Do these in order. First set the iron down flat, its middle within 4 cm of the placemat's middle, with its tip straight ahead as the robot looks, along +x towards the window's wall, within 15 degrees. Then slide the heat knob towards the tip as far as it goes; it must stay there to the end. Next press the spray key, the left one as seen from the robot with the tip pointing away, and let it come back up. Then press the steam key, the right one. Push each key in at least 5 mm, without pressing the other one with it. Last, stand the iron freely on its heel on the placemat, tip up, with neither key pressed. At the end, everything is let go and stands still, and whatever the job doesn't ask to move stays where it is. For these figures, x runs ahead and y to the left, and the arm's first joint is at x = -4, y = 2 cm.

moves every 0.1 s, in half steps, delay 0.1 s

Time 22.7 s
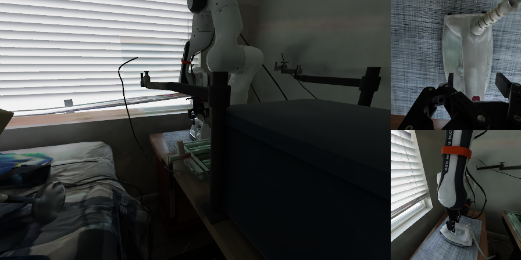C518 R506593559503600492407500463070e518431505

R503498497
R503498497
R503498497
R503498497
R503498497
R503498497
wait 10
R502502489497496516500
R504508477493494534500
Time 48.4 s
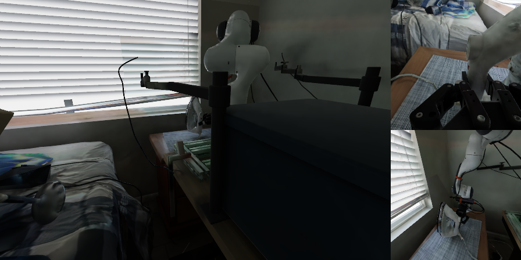C518 R504588555411530466461486591029e555459531

R500504500
R500506500
R501506501
R501516501
R501528501
R500536500
R499544501
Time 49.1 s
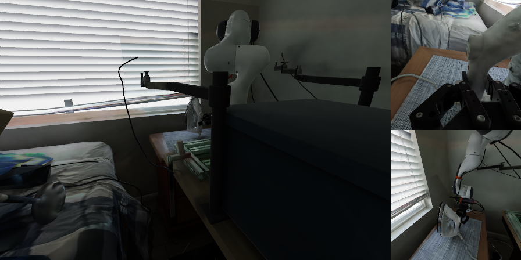C518 R504589554411531466461487591029e555459532

R499544504
R499540507
R499536507
R499532507
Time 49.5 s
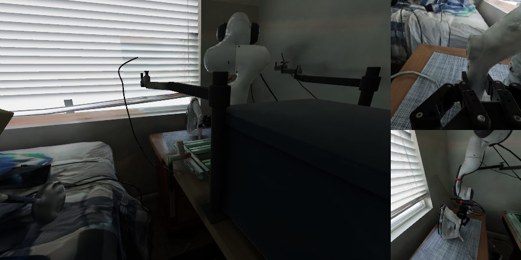C518 R504593554411531466461487591029e555461533

R499526507
R499522507
R499518507
R499518507
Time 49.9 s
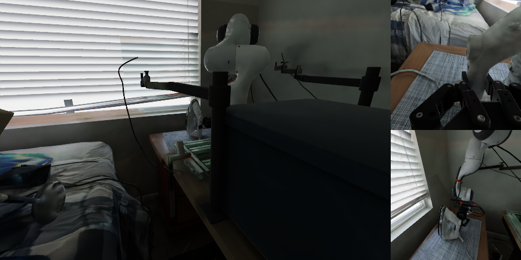C518 R504594554411531466461487591029e556463533

R499514504
R499512501
R497506500
hold
